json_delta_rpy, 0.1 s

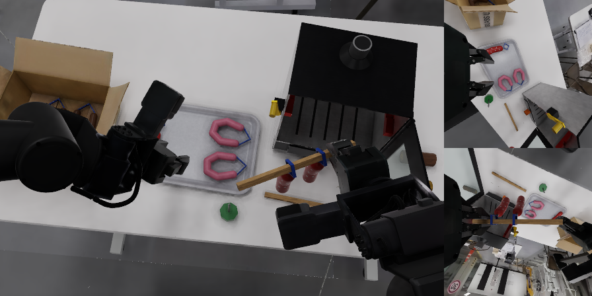R 415 -114 289, 69 21 -70, 61 36 71, 10. L 416 160 152, 42 -25 -87, -44 -90 5, 44. Camera 153 21 894, 37 6 -93, 17 -99 0

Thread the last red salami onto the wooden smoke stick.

{"right": {"grip": 0.00}, "left": {"position": {"x": 5.5, "y": 6.4, "z": -3.9}, "rotation": {"roll": 2.4, "pitch": 1.7, "yaw": 3.1}, "grip": 0.42}}
